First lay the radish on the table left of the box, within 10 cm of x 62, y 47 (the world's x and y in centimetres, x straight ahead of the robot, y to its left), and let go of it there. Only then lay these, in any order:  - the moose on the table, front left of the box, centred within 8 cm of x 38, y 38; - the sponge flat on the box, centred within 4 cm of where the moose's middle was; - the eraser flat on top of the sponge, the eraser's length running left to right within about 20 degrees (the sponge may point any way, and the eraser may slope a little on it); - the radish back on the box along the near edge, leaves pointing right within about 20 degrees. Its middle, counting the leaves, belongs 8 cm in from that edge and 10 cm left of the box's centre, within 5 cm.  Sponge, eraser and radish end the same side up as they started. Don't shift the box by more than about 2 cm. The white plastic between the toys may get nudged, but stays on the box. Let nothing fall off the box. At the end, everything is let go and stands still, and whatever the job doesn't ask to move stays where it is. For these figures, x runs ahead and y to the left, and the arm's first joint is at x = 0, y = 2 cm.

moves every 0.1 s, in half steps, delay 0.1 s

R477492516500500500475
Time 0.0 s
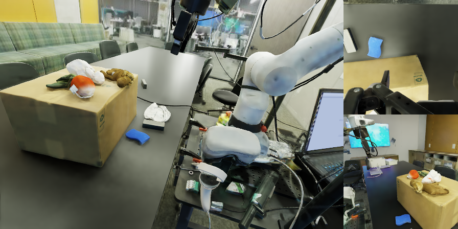C529 R504525381481598500476495403089e636464384

R452484533500500500475
R446482535500500500478
R428472548502500499489
R417466554
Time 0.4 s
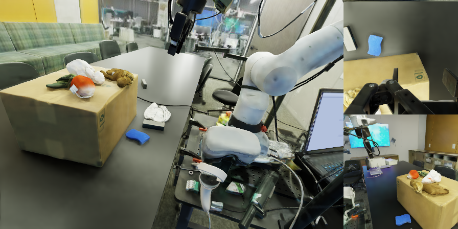C529 R501524384481598499475495403064e633462384

R407460560
R419466552
R416462549502498496500
R412460547501500494500
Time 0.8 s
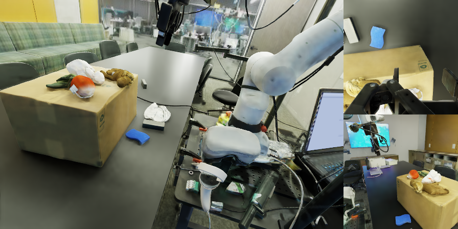C529 R492520390481598499474495403064e624456384

R406452550502500493500
R421460543502500493500
R420458541502502490500
R420456538502502486500
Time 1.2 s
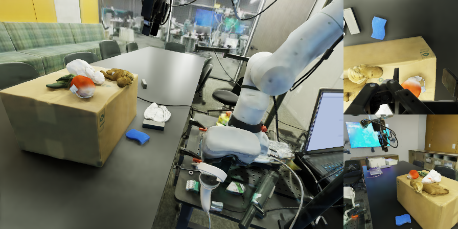C529 R481516395482598500473495404064e612451386

R416448539502502486500
R428456535502502486500
R421462530502504486500
R413470526502506486500
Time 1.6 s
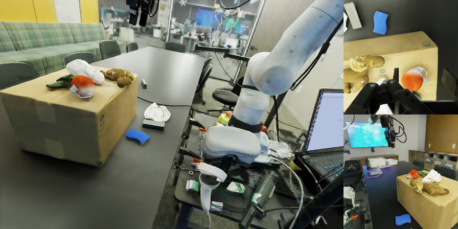C529 R470510398485599500472496404064e599448388

R402470522500506484500
R417476518502506486500
R412482515502508486500
R406488511502508486500
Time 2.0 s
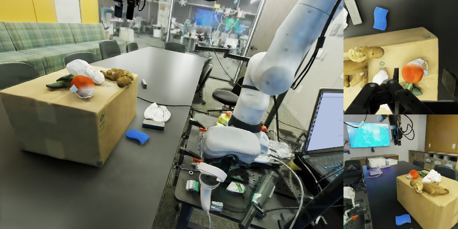C529 R459508400490600499471496404064e585446391

R402488509502508486500
R414488508501508489500
R419492508501508489500
R429492508501506492500
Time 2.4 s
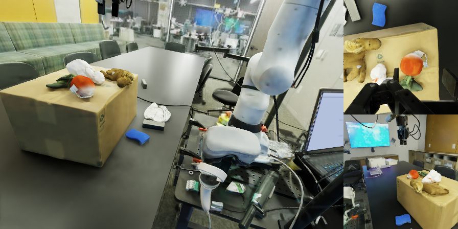C529 R447508400494600499469498405064e570448394

R438492506501506492500
R447490504502506493500
R457490504502506493500
R464490503502504493500
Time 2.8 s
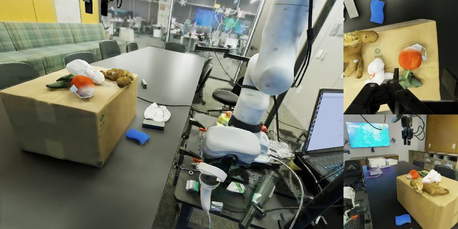C529 R439509401497600499468498405064e560451396

R470490501502504496500
R473490501502504496500
R476490502502504496500
R476490502503504495500
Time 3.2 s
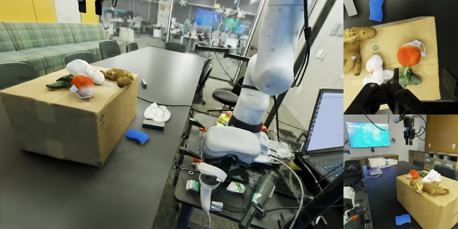C529 R435509401498600499467498406064e555453397

R480492501502504496500
R486492501
R491492502
R496490501
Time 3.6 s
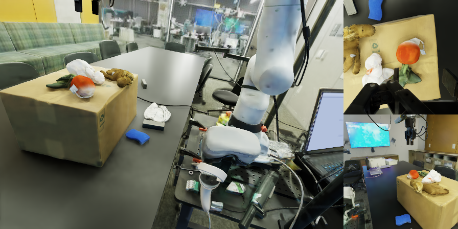C529 R433509401499600499467498406064e552454398

R498490501
R497492500
R497496500
R498498501
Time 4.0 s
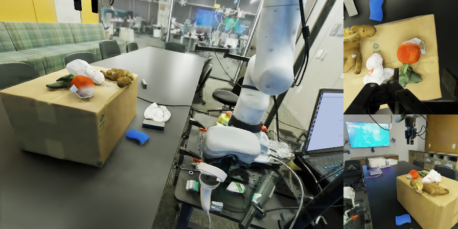C529 R433508401500600499466499406064e551454398

R498502501
hold
R500508500502500499500e496502501
R497526500505498493500e487508503
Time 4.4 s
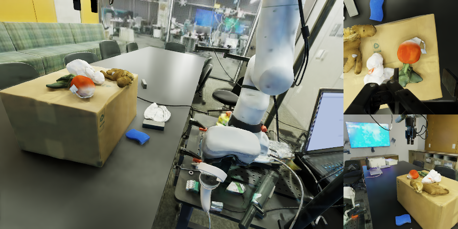C529 R432508401500600500465500406064e550455398

R492556496508496488500e471516508
R486590496512494483500e453526515
R481620495512494480500e438538525
R476640496512492477500e426550536
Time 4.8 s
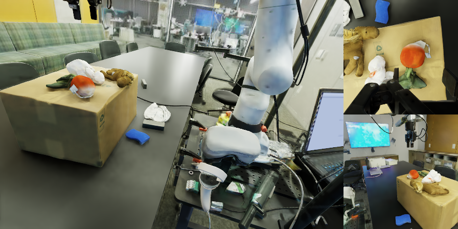C529 R432516400506600506467507406064e546457399

R473646496511490478500e421560548
R469642494508490481500e418568561
R467630491502490486500e424574571
R462610492497492493500e433578582
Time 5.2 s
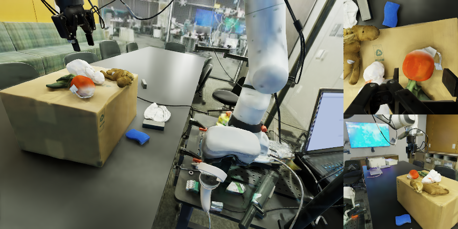C529 R429537400517597515474519405064e535465405

R458586493492494499500e443580592
R452558498487498506500e455580598
R448532503482500512500e469578599
R446508513478504518500e481572597
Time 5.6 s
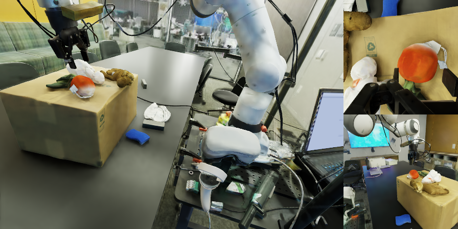C529 R422550401517597516476519405064e527476417

R448488519476508522500e493566593
R453476525476510522500e499558585
R459470523481510521500e504550572
R470470514483508517500e504540553
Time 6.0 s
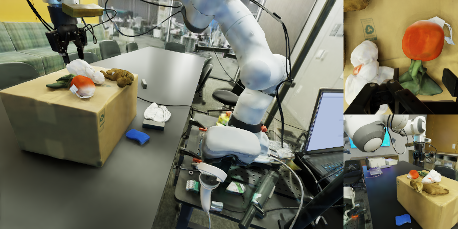C529 R414549409507600506468508406064e526485431

R481478495489504512500e504526533
R492488478492498506500e501512514
R498494466498494504500
R503496462501492502500
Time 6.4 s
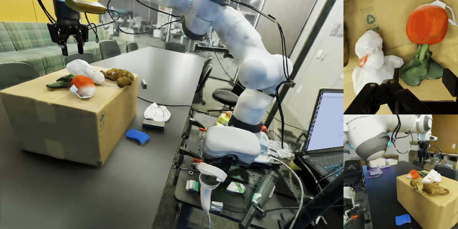C529 R411546415501600499462499408064e526491437

R504496463503490500500
R504494463504490502500
R505496465504490502500
R505496468504492502500
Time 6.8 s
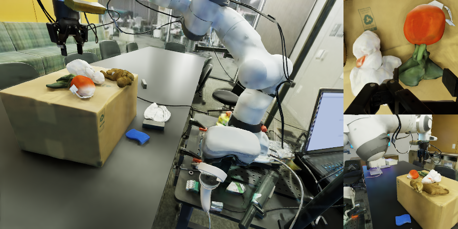C529 R410546413501600498462499407064e526491437

R505498481504494502500
R503498495
R501496504
R499496508
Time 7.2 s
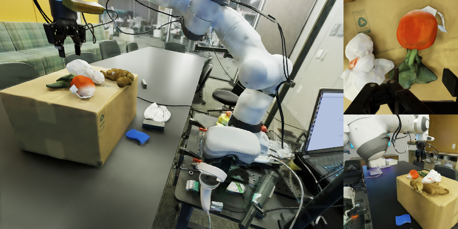C529 R411546409501600499465499406064e526491437

R498498510
R499500508
R498502507
R500504503
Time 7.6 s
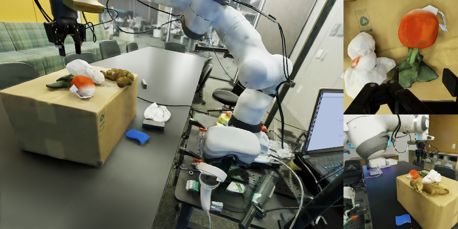C529 R411545410500600500465500406064e526490437

hold
hold
hold
R500498497
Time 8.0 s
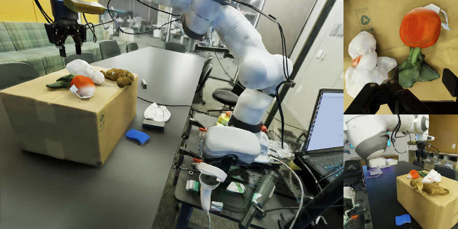C529 R411546410500600500465500406064e527490437

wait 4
R499528498
R496558498497500497500
R496564498
R496582495
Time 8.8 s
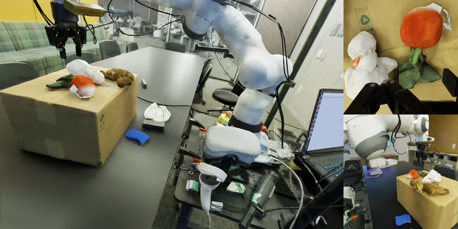C529 R411549411500600501465501406064e527490437

R494592489
R496590488
R495586491
R494578492
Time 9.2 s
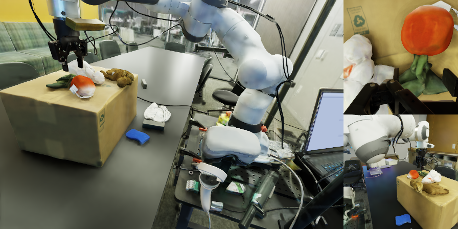C529 R411560411502600500465501406064e526493439

R494562492
R494550492
R494536492
R494528492
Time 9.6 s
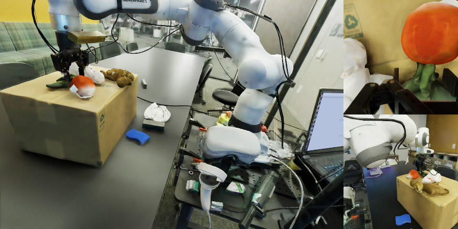C529 R411569411502600500465501406064e525496441

R492520493
R491514492
R491512492
R491510492
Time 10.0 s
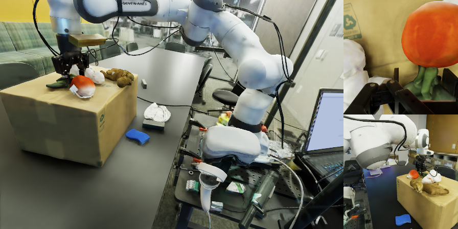C529 R412571411502600500465500406064e526497441

R491510492500500503460
R491510492500500503460
R492508491497500503460
R494506489497500503460
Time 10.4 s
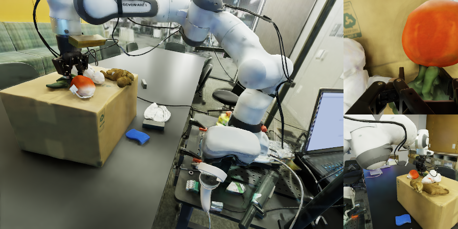C529 R411572411501600500465501406046e525497442

R495502491496500501460
R499498496497500500469
R502498499499500498471
R501498502500500500471
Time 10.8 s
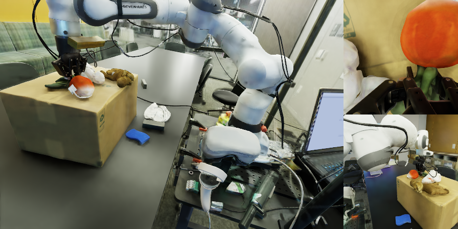C529 R410572410501600499465499406029e525499442

R501498502500500500471
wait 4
R501478502
R501458502
R503430503
R504410505
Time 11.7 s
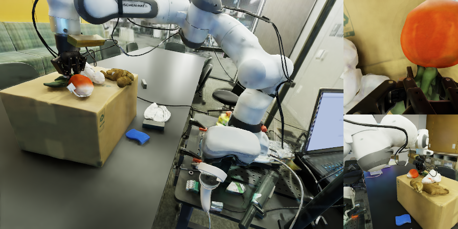C529 R410570409499600498465498406029e525499442

R508426507
R511448507503498495490
R512472506505498493490
R513486503502498493490
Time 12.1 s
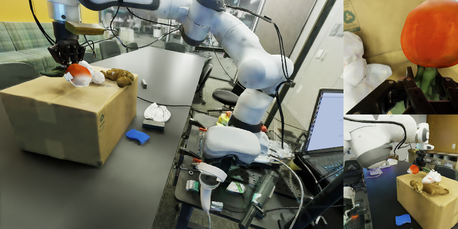C529 R409561409498600498464497407029e526496442

R513492503502496493490
R510492502502496493490
R508490504503496495490
R504490505
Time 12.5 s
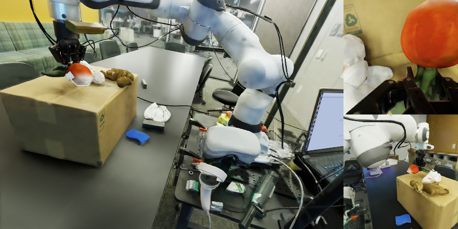C529 R410561409500600498465498406029e526496441

R500494503
R498496501
hold
hold
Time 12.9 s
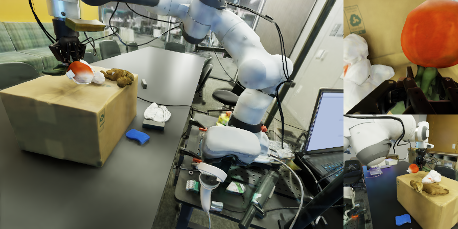C529 R411559410501600499466500406029e526494440

R500506503
R501504502
R500504500
hold
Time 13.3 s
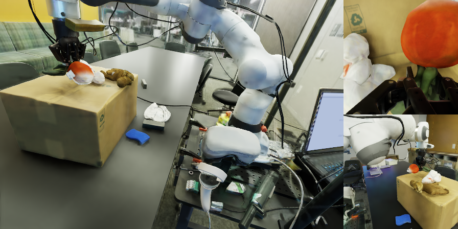C529 R411559410501600500466500406029e525494439

hold
R499476480
R496450463
R494442435
R491444415
R492454404
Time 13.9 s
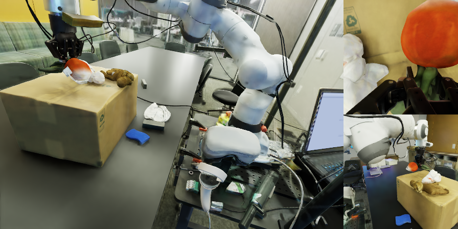C529 R410555405501600498467499406029e525493437

R494470425
R492490427502506499490
R492504427499508498490
R490514421499508498490
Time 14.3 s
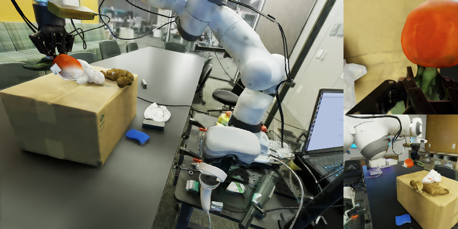C529 R409550392500600499469499405029e521492430

R491516435499508498490
R489524429500508500490
R488530425500508500490
R486538416500508500490
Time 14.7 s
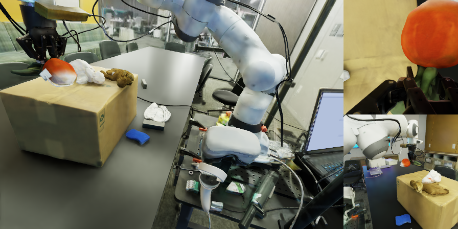C529 R409552381501600500469500405029e519492425

R485534430498508501490
R481542428498508501490
R479550429497508503490
R475560425497508503490
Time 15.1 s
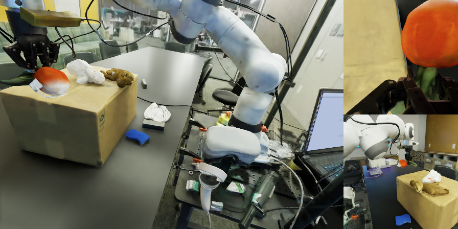C529 R409555370502600501469501405029e516494419

R475554438498508504490
R475564440497508505490
R474574442497510505490
R475584440497512505490
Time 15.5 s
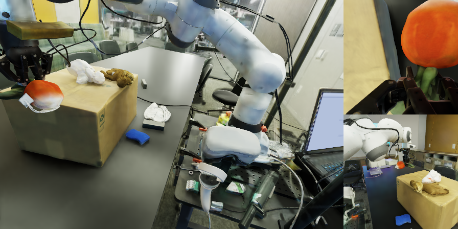C529 R408562361503600500468501405029e513498414

R478572451498512504490
R480580452498516504490
R479586455498520507490
R481596454498524507490
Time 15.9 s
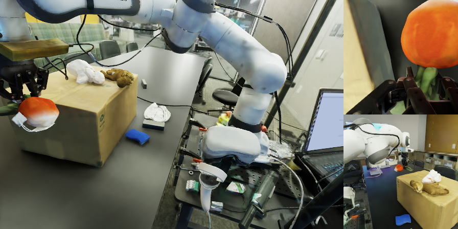C529 R408572355504600500465501406029e511502411

R483582463498520507490
R488588466498522504490
R489592468498524504490
R489600468498528507490
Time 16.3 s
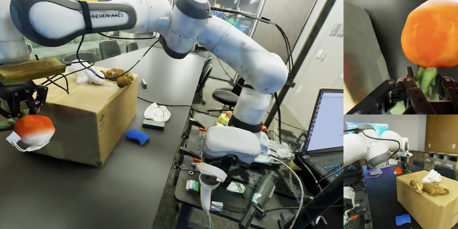C529 R407583350503600500457501410029e509507409

R489586470498524507490
R492592471498524507490
R495596471498524504490
R496604470498526504490
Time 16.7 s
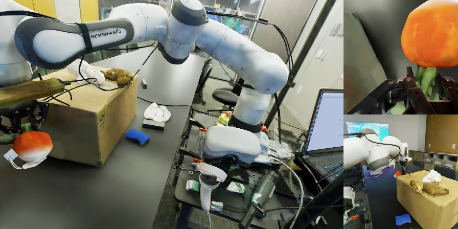C529 R406594348503600500448502415029e508512408

R496588473497522505490
R495592471498522507490
R493594472498522507490
R495604471497524505490
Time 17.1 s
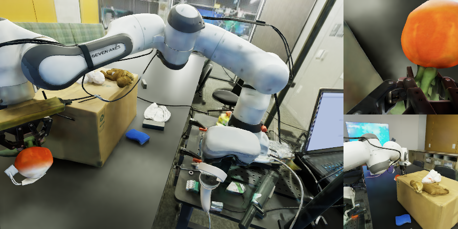C529 R407606347503600500441502420029e507517407

R495588471497520505490
R495590471497516505490
R493586472497512505490
R492584473497510505490
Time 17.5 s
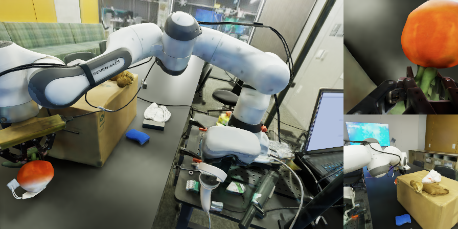C529 R408617345502600500435502424029e506522405

R492570473498508504490
R493564475498506504490
R491556476497506505490
R491552479497506505490
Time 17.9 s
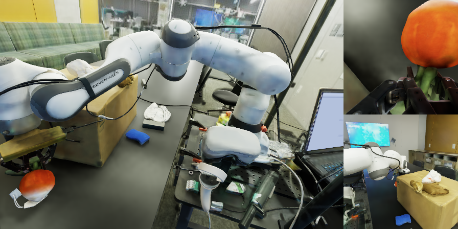C529 R408625344503600500434502425029e505527403

R492548481497506505490e499522480
R493546482497504505490e499518480
R497542480498504504490
R499536480
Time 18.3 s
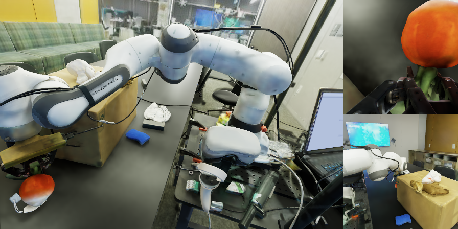C529 R407630344501600500433501426029e505529401

R499526480
R502526480
R502528480494502502490
R503528482494502502490
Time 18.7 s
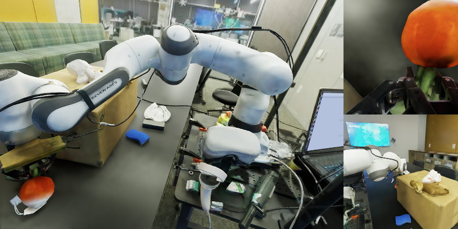C529 R406632344501600502433502426029e505530399

R505526481493502501490
R505524478494502499490
R505524478494502499490e501510492
R505524478494502499529
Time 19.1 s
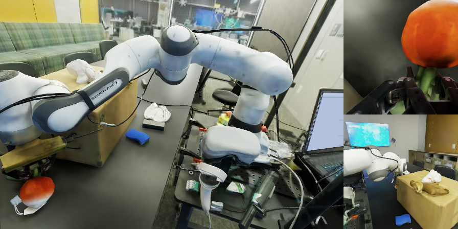C529 R406633344501600501433501426029e505530399

R504522479496502501529
R505518483496500501529
R503512487496500501520
R502508493497502500511
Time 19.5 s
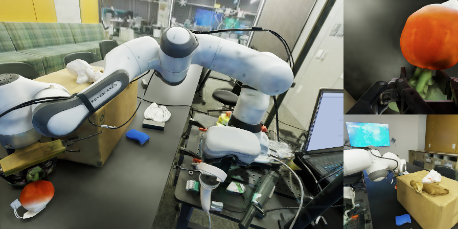C529 R406634342500600500433500426051e505531398

R502506499
hold
hold
hold
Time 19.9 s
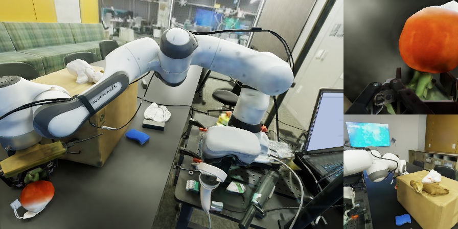C529 R407636342501600499432500426058e505531398

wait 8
R500466500
R500434500
R503388510500504500500
R512352524502508499500
R528332547505516496500
R536372548506512495500
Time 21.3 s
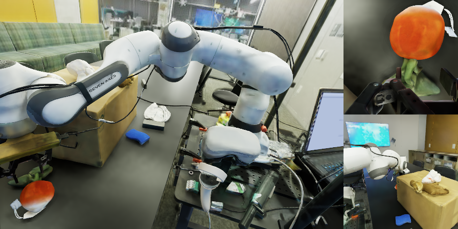C529 R403623341498600496429496429058e505525400

R546378560508516494500
R553382565508520494500
R556368570508526494500
R557352577508530494510
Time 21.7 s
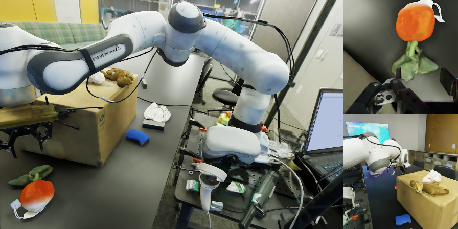C529 R404605347498600496422496437058e508513408

R558344582509534495510
R553386565509524495507
R556392570510524497500
R560396575509528495500
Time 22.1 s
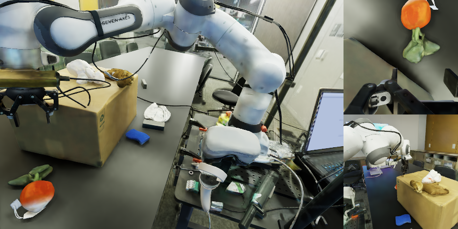C529 R407584356498600495413496451068e513500417

R564388592509534495500
R568378610509536495500
R573384626509538495500
R565420597509526495500
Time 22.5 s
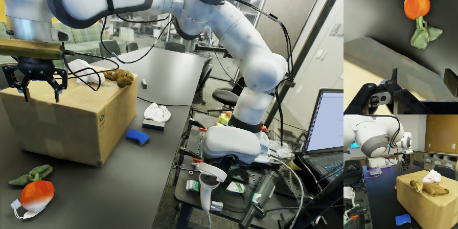C529 R411569367498600495406496467068e519490423

R569430601511526494500
R567450593511524494500
R568456594511526494500
R566458598509524495500
